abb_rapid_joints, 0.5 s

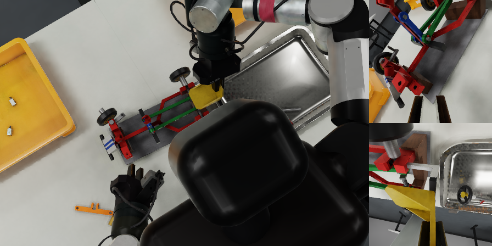R joints -84 -56 78 -76 -112 81 -53, 303 -169 158, -49 20 -85, -8 -98 -19, 5. L joints -8 56 -58 -117 -60 32 39, 234 124 84, 72 -45 -53, -70 -47 -54, 16. Camera 89 63 1285, 15 -9 -98, -53 -85 0
T_ROB_R: MoveAbsJ [-83.7,-55.8,78.4,-76.3,-111.9,80.9,-52.6], vmax, fine, tool0;
T_ROB_R: g_MoveTo 4.9;
T_ROB_L: MoveAbsJ [-8.4,55.7,-58.1,-117.5,-60.4,32.2,39.0], vmax, fine, tool0;
T_ROB_L: g_MoveTo 15.6;

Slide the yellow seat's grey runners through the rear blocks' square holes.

T_ROB_R: MoveAbsJ [-84.0,-54.9,78.4,-75.9,-111.8,80.7,-52.0], vmax, fine, tool0;
T_ROB_R: g_MoveTo 0.0;
T_ROB_L: g_MoveTo 15.3;
